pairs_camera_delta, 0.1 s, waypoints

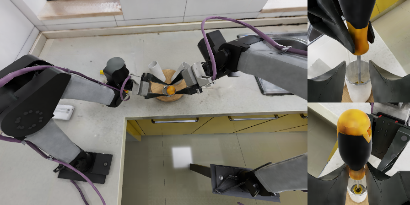R 55 -42 436, -89 40 21, -42 -91 -4, 24. L 52 -51 488, 98 19 -12, -17 98 10, 37. Camera 555, -5 -41 -91

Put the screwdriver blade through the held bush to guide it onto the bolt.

R: position x=-1 y=+1 z=-3 rotation rx=+0.6 ry=+1.1 rz=-0.1 grip=-24 | L: position x=+0 y=+0 z=+0 rotation rx=+0.1 ry=-0.4 rz=+0.2 grip=+1
